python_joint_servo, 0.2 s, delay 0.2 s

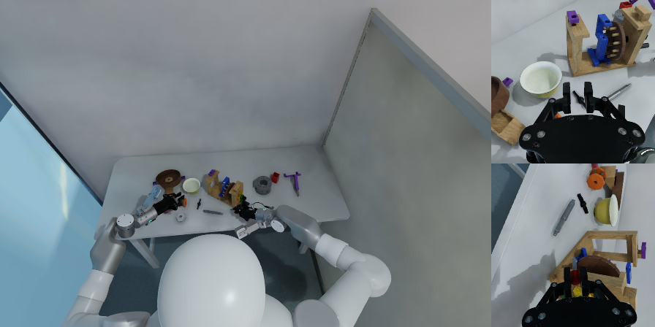R joints 63 47 -84 -92 -11 -7 19, 517 -38 83, 46 72 -52, 45 32 83, 11. L joints -20 49 21 -91 -42 18 -33, 556 214 151, 69 -66 -29, -69 -73 1, 15. Camera -57 -51 1142, 63 -3 -78, -3 -100 1
right.servo_j([1.092, 0.828, -1.470, -1.604, -0.199, -0.125, 0.339])
right.gripper.move(0.011)
left.servo_j([-0.344, 0.855, 0.359, -1.586, -0.737, 0.317, -0.574])
left.gripper.move(0.015)

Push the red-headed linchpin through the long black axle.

right.servo_j([1.177, 0.819, -1.504, -1.452, -0.646, -0.466, 0.144])
right.gripper.move(0.000)
left.gripper.move(0.014)
